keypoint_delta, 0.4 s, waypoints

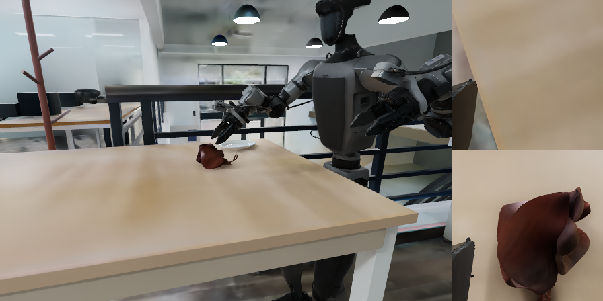R -33 161 788, -68 72 -15, -21 1 98, 80. L 271 77 490, -81 57 13, 15 -2 99, 80. Camera 252, 0 25 97, 100 0 0

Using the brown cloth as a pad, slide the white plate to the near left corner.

R486518493497504509505501511 L504495485498497501497495502
